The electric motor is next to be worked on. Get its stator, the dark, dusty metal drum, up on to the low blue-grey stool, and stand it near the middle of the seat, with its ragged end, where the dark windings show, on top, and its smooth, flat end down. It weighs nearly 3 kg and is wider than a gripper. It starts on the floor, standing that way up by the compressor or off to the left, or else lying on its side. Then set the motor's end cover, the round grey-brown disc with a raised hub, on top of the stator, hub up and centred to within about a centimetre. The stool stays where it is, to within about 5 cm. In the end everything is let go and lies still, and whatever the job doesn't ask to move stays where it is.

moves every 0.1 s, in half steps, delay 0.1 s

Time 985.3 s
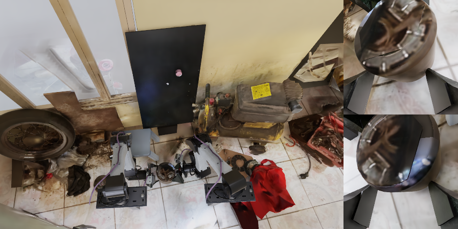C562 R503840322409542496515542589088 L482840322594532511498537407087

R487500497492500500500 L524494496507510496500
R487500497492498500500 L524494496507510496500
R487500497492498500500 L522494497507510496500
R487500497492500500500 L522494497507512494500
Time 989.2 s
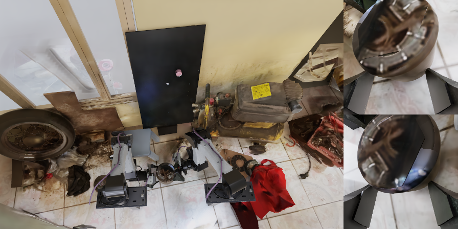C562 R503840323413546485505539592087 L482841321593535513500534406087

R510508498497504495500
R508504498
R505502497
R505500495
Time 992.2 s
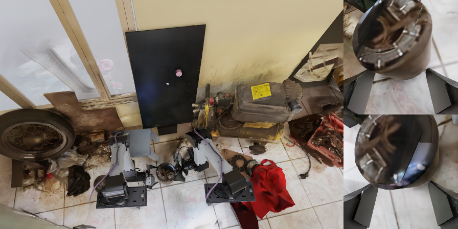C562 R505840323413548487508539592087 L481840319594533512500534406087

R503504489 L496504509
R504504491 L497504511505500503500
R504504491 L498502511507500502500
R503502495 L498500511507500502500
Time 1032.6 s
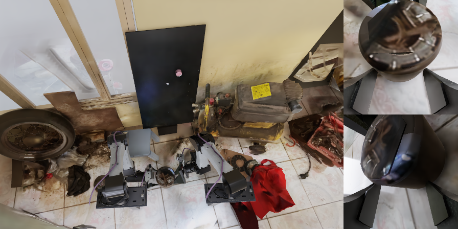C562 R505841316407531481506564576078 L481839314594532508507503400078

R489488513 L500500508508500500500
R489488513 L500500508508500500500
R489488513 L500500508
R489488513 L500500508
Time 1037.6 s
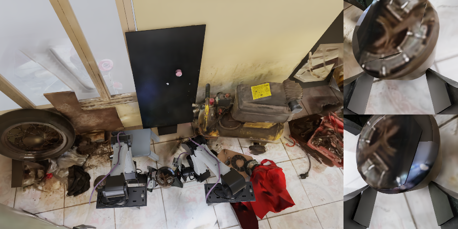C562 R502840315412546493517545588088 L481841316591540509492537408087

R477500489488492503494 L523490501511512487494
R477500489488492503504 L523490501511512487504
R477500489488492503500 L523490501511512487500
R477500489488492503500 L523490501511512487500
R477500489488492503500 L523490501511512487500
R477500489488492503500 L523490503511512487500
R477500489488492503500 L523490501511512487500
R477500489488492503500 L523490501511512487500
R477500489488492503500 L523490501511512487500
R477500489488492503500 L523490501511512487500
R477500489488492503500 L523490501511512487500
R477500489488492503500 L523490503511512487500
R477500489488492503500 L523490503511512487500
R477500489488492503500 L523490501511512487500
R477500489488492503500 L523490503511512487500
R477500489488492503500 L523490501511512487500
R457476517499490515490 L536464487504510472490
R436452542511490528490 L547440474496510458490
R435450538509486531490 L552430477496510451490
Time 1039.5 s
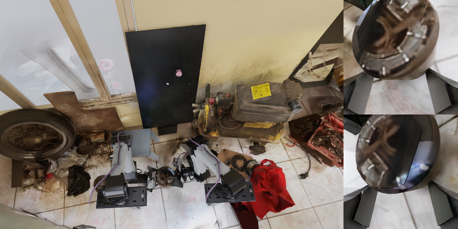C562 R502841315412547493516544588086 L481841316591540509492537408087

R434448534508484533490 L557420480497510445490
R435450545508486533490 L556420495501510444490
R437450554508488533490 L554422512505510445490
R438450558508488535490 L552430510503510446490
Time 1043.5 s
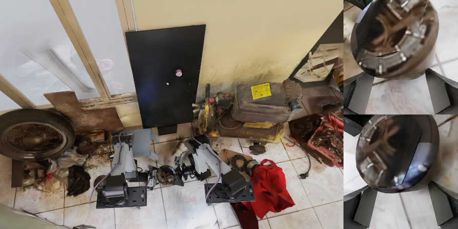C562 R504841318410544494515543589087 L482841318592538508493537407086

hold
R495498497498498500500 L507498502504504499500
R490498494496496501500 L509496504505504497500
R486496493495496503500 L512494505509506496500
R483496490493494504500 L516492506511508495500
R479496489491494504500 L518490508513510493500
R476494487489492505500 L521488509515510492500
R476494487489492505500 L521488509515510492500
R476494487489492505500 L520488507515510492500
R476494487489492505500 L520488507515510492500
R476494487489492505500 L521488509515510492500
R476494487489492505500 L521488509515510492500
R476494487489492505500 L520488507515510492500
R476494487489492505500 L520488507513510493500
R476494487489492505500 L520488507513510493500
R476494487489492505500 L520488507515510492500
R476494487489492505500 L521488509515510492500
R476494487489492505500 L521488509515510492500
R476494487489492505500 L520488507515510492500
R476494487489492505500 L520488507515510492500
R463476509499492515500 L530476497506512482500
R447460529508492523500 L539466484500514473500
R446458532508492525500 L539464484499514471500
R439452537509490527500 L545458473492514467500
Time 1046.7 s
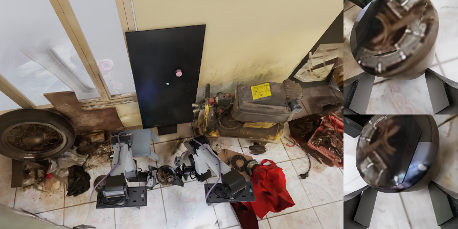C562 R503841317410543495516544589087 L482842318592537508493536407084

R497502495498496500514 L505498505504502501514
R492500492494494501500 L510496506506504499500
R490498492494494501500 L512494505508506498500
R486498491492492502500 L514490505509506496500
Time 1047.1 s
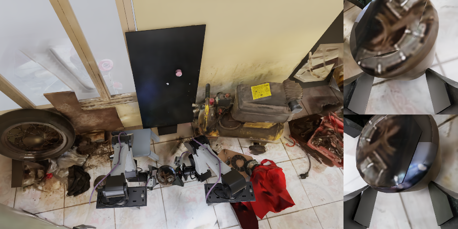C562 R503841317410543495516544589087 L482842318592538507492537407087

R481496490490492502500 L519488504511508495500
R479496489490490502500 L520486505511508495500
R479494489488490503500 L521486503511508493500
R479494489488490503491 L521484503511508493491
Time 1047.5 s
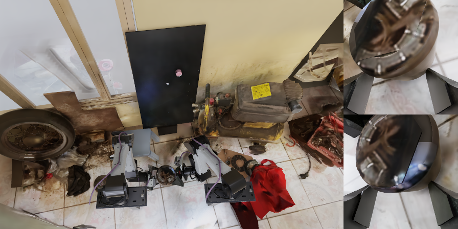C562 R503841317410543495516544589087 L482842318592538507492537408087

R479494489488490503491 L521484503511508493491
R479494489488490503491 L521484503510508491482
R479494489488490503490 L521484503510508491491
R479494489488490503490 L521484503510508491491
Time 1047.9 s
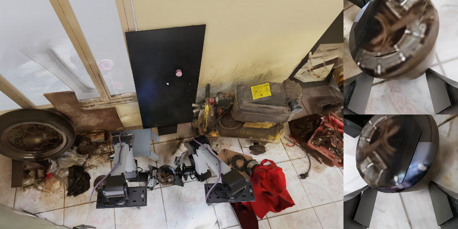C562 R503841317410543495516544589087 L482842318592539508492537407087

R479494489488490503490 L521484503510508491491
R479494489488490503490 L521484503510510491490
R479494489488490503490 L521484503512510491490
R479494489488490503490 L521484503512510491490
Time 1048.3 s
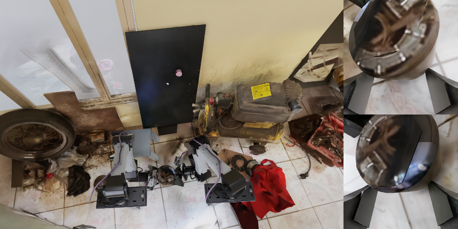C562 R503841317410543495516544589087 L482842318592539508492537407086

R479494489488490503490 L521484503512510491490
R479494489488490503490 L522484505512510491490
R479494489488490503490 L522484505512510491490
R479494489488490503490 L522484505512510491490
R479494489488490503490 L522484505512510491490
R479494489488490503490 L522484505512510491490
R479494489488490503490 L522484505512510491490
R479494489488490503490 L522484505512510491490
R479494489488490503490 L522484505512510491490
R464476511497490511507 L530472495508512482507
R450458531507490521500 L539460484501514471500
R448458533508490523500 L539458484501514469500
R441452539509490527500 L545452475494514466500
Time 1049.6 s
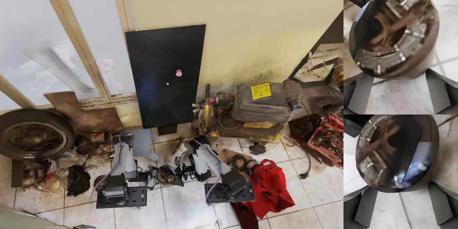C562 R503841317410543495516543589086 L482842318592539507492537407086

R435444547511488528500 L549446464487514462500
R433444553511490528500 L545448481493512465500
R429444563511492528500 L542448496496510466500
R426442561509488531500 L538452497497508470500
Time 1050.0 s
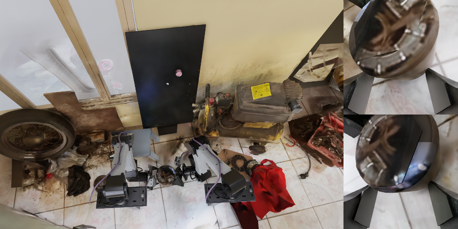C562 R504841317410543496516543589086 L482842318592538507492537407086

R422440560508486531500 L534456498497506472500
R420438561508482533500 L531458501500504473500
R414436560508478533500 L526458504500502473500
R411436557506474534500 L527452502499500469500
R407436551504470534500 L526444498496498466500
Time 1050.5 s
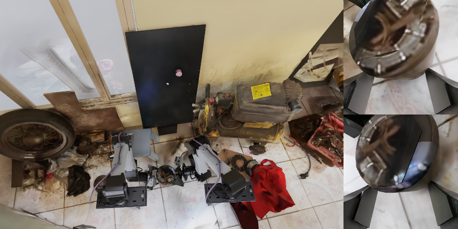C562 R503841318410543496516543589086 L482842318592538507492536407086

R500500500500500500500 L500500500500500500500
R500500500500500500500 L500500500
R507498504 L505508503
R507498504 L505508503
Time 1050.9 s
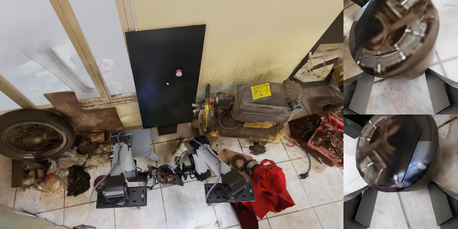C562 R503841318409542495515544589086 L481842318592538508493536407085

R500498502498498500514 L509502502503504497514
R493496496496496501500 L511498502505504497500
R490496494494494501500 L513494501507506496500
R486496495492494502500 L514490505509506496500
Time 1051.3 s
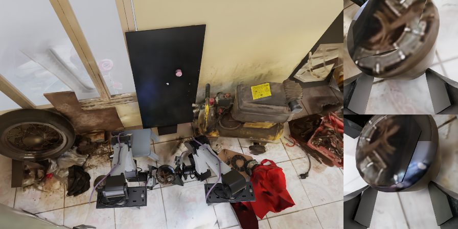C562 R503841318409542495515543589086 L481843318592538508493536407087

R482494492493494504500 L516486506511506493500
R480494493491494504500 L516484506511508493500
R477494491491492504500 L518484506513508493500
R477494491491492504491 L518484506513508493491
R480494493493492504491 L518484506513508493491
R480494493493492504491 L516484506513508493482
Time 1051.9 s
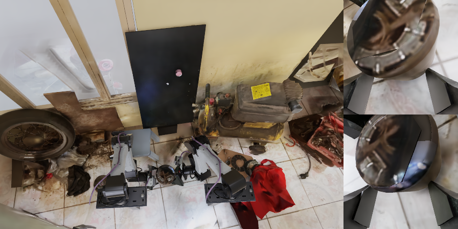C562 R503841318409542495515544588087 L481843318592538508493536407087

R479494491493492504490 L516484506513508493491
R478494493493492504490 L518484506513508493491
R480494493493492504490 L518484506513508493491
R478494493493492504490 L516484506513508493490
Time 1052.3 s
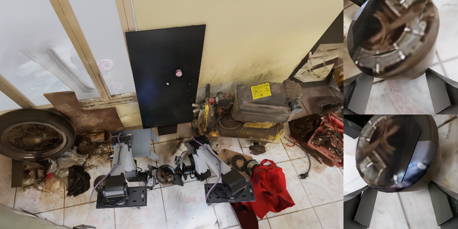C562 R503841318409542495515544588086 L481843318592538508493536407087

R480494493493492504490 L516484506513508493490
R480494493493492504490 L518484506513508493490
R479494491493492504490 L518484506513508493490
R480494493493492504490 L516484506513508493490
R478494493493492504490 L516484506513508493490
R480494493493492504490 L518484506513508493490
R480494493493492504490 L516484506513508493490
R480494493491492504490 L516484506513508493490
R479494491491492504490 L518484506513508493490
R478494493493492504490 L518484506513508493490
R478494493493492504490 L516484506513508493490
R469484501498490511490 L523474503511508485490
R461472509506486515490 L530464497506506476490
R453462518511482520490 L534454494505506468490
R445452526519480526490 L539444491503506460490
R443448526519478528490 L541440492502506458490
R439444527520476530490 L543434492504506456490
R435440528522474532490 L545430491503506452490
R433434529523472534490 L548426493504506450490
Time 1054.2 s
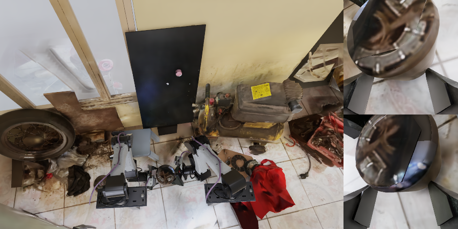C562 R503841318409542495515544588086 L481843318592537508493536407087

R429430530523472538490 L548422493504506448490
R425426530526470539490 L550416492505506445490
R429430530523472536490 L548422493504504448490
R433436529523474534490 L546426493503504452490
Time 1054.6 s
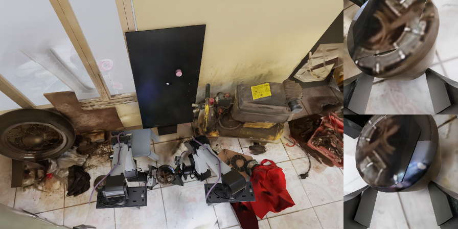C562 R503841318409542495515544588086 L481843318592537508493536407086

R437440528520476532490 L545432491503504454490
R439444527520476530490 L543436492504504456490
R443448526519478528490 L541440492503504460490
R446454523516480525490 L539444491503504462490
R443448526519478528490 L541440492503504460490
R439444527520476530490 L543434492504506456490
R435440528522474532490 L545430491505506453490
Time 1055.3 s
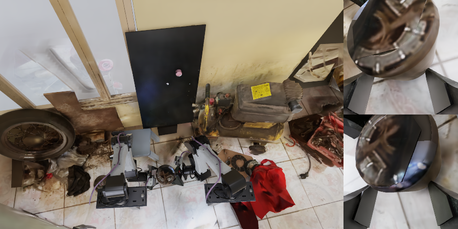C562 R503841318409542495515544588086 L481843318592537508493536407086

R433434529523472534490 L548426493504506450490
R429430530523472538490 L550420492504506448490
R425426530526470539490 L550416494505506445490
R429430530523472536490 L548422493504506448490
R433436529523474534490 L548426493505506452490
R437440528522476532490 L545430491503506454490
R441444527520476530490 L543436492504504458490
R443448526519478528490 L541440492503504460490
R446454525516480525490 L539444491503504462490
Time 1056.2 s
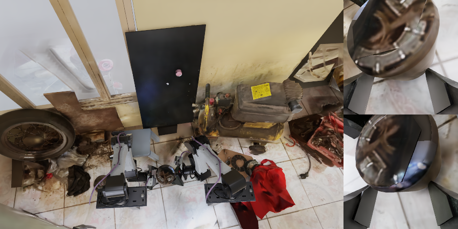C562 R503841318409542495515544588086 L481843318592537508493536407086

R443448526519478528490 L541440492505506460490
R439444527520476530490 L543434492504506456490
R435440528522474532490 L546430493505506453490
R433434529523474534490 L548426493505506452490
R429430530523472538490 L550420492506506447490
R425426530524470539490 L550416494505506445490
R429430530523472536490 L550420492506506447504
R433436529523474534490 L548426493505506452500
R437440528520476532490 L546430493505506453500
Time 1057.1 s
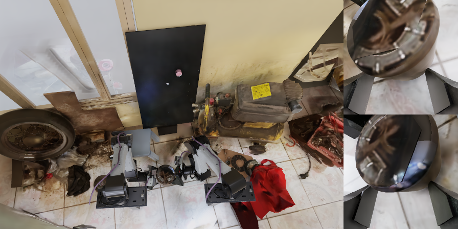C562 R503841318409542495515544588086 L481843318592537508494536407086

R441444527520476530490 L543436492504506458500
R443448526519478528504 L541440492505506460500
R446454525516480525500 L539444491503506462500
R443448526519478528500 L541440492505506460500
R439444527520476530500 L543434492504506456500
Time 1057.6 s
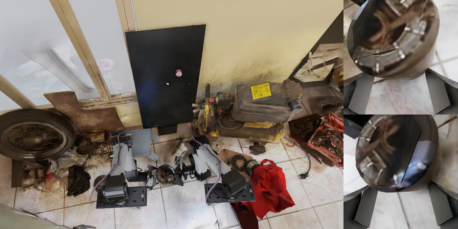C562 R503841318409542495515544588086 L481843318592537508494536407086

R435440528520474532500 L546430493505506453506
R433434529523474534500 L548426493505506452500
R429430530523472538500 L550420492506506447500
R425426530526470539500 L550416494505506445500
R429430530523472536506 L550420492506506447500
R433436529523474534500 L548426493505506452500
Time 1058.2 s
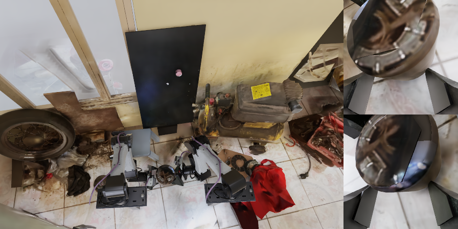C562 R503841318409542495515544588086 L481843318592537508494536407086

R437440528520476532500 L546430493505506453500
R439444527520476530500 L543436492504506458500
R443448526519478528500 L541440492505506460508
R446454525516480525500 L539444491503506462500
R453462518511482522500 L535452493505506470500
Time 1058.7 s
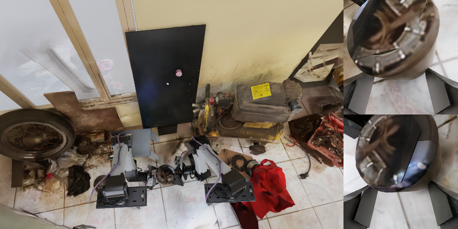C562 R503841318409542495515544589086 L481843318592537508494536407086

R458468512508484517500 L532460496508506473500
R461474509504486516500 L529464499509506479500
R461474509504486516500 L529464499509506479500
R465478507501488512500 L527468500510508481500
R467482502498488511500 L525472502511508485500
R471486499496490509500 L523476503511508487500
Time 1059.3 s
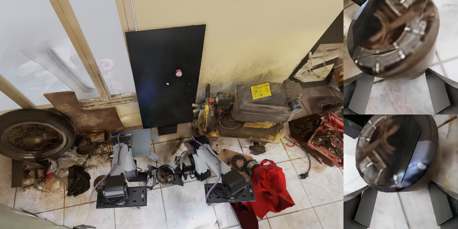C562 R503841318409542495515544589086 L481843318592537508494536407086

R474490496494492508500 L520478505512508491500
R478492493493492504500 L518482506513508495500
R479494491491492504500 L518484506513508495500
R479494491491492504500 L518482506513508495500
R478494493491492504500 L518482506513508493500
R478494493491492504500 L518482506513508493500
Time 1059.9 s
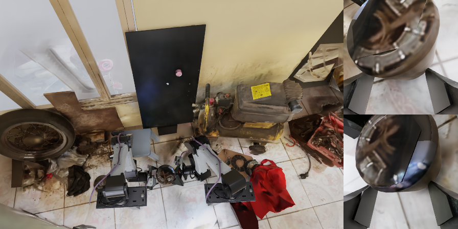C562 R503841318409542495515544589086 L481843318592538508494536407086

R477494491491492504500 L518482506513508493500
R478494493491492504500 L518482506513508493500
R479494491491492504500 L518482506513508493500
R478494493491492504500 L518482506513508493500
R478494493491492504500 L518482506513508493500
R477494491491492504500 L518482506513508493500
R479494491491492504500 L518482506513508493500
R479494491491492504500 L517482504513508493500
R479494491491492504500 L517482504513508493500
R478494493491492504500 L518482506513508493500
R477494491491492504490 L518482506513508493490
R479494491491492504490 L517482504513508493490
R478494493491492504490 L518482506513508493490
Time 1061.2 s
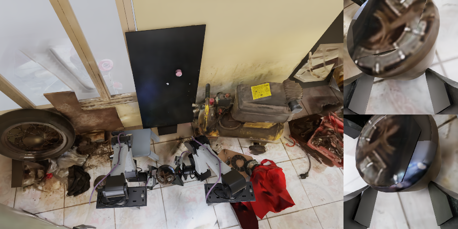C562 R503841318409542495515544588086 L481843318592538508494536407086

R477494491491492504490 L518482506513508493490
R478494493491492504490 L517482504513508493490
R479494491491492504490 L517482504513508493490
R478494493491492504490 L517482504513508493490
R478494493491492504490 L517482504513508493490
R479494491491492504490 L518482506513508493490
R477494491491492504490 L518482506513508493490
R478494493491492504490 L517482504513508493490
R478494493491492504490 L517482504513508493490
R478494493491492504490 L518482506513508493490
R479494491491492504490 L517482504513508493490
R478494493491492504490 L518482506513508493490
R478494493491492504490 L517482504513508493490
R477494491491492504490 L517482504513508493490
R477494491491492504490 L518482506513508493490
R468482512500494510490 L534466494505512478490
R457470535508498515490 L547448482499514463490
R451464536506496517490 L553440479498514459490
R446460540507494519490 L557432474494514456490
R444458549507496519490 L555432491500514457490
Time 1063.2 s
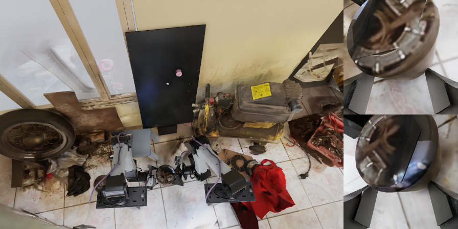C562 R503841318409542495516544588086 L481843318592538508494536407086

R442456557507496519490 L553432506505512460490
R439454554505494521490 L548436505503510462490
R437452552503490522490 L546438503503508462490
R434450549501488522490 L543436506504508464490
R431448546499484523490 L539436509504506464490
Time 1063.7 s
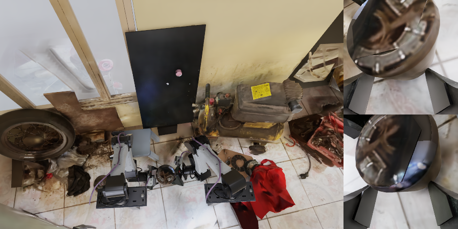C562 R503841318409542495516544588086 L481843318592538508494535407085

R427448540495478524490 L538428505503502460490
R424448535494474524490 L538422503499500455490
R423448531492470525490 L537416501500498451490
R422446527490468525490 L537410501501496446490
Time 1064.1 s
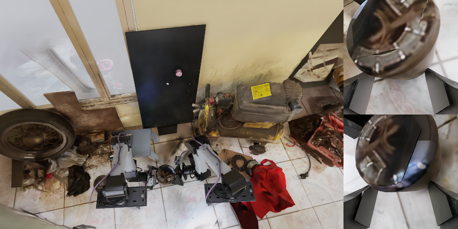C562 R503841319409541494514544589085 L481843318592539509495535406084

R423448523490466525490 L538406503502496442490
R500500500500500500486 L500500500500500500486
R500500500500500500486 L500500500500500500486
R494490510500498502486 L507502496501502498486
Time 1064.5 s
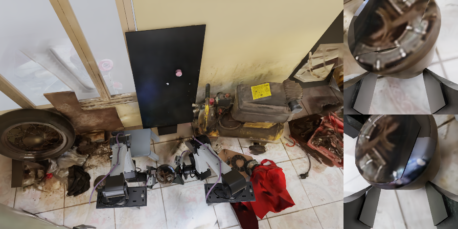C562 R504841319409541495515543589072 L480843319592539512498533406073

R496490507498498500488 L509502496501504498488
R496492507498498500493 L509502494501504498493
R492490508499498502492 L510500491501504496490
R491490506497498503493 L510500491501504496493
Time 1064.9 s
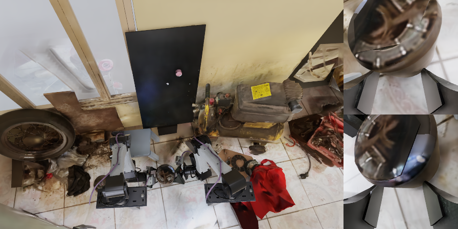C562 R504841319409542496515543589068 L480843319591539512499533405071

R491490506497498503493 L510500491501504496493
R491492514500486502520 L511500487500504498518
R490492525503474503520 L511498485498506499518
R488492528501458504514 L501496479496502499513
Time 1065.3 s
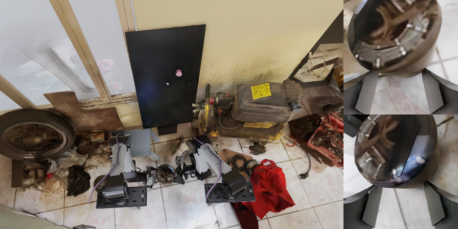C562 R504841320409541494513541590079 L480843319592538511498533406080

R491490521496448501500 L489492478493496498500
R489488515496448501500 L484490469487490497500
R487484505494448499500 L485488463478488495500
R491484482489462498500 L490488459474488494500
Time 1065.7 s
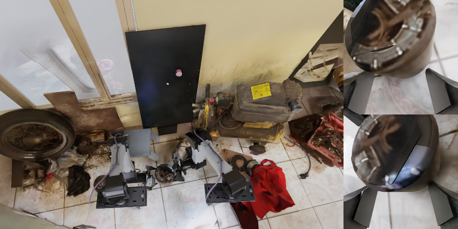C562 R501842323413540472489541591087 L478843318592537514501533406087

R497484462483474496500 L495486454469488493500
R498482449480482495500 L497486455471490493500
R497482443478486495500 L502486456474492494500
R498484433476490494500 L503488462478496495500
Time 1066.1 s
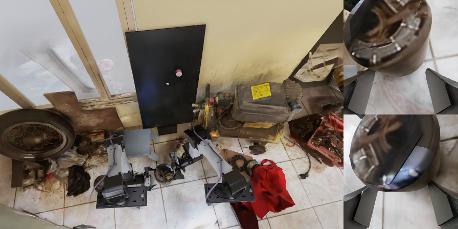C562 R500843324416542466483539590087 L477842316592537516506526404087

R502488423471494491500 L504490466481498496500
R503488429473496492500 L507490468483498496500
R505488429473504492500 L507490468483500496500
R507488428473512492500 L507490469485500496500
